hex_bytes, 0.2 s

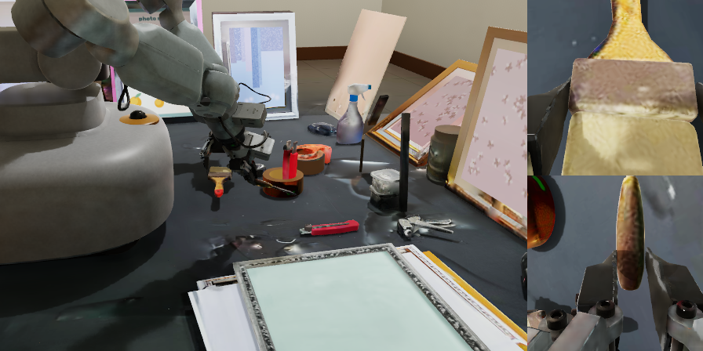R -22 468 1115, 27 84 48, -25 54 -80, 15. L -127 554 1361, 0 64 -77, -100 -1 0, 67. Camera 600, 0 38 93, 100 0 0

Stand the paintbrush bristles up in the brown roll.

71A6F78768817D4915FFF7B48036F28027FA7F8B8A
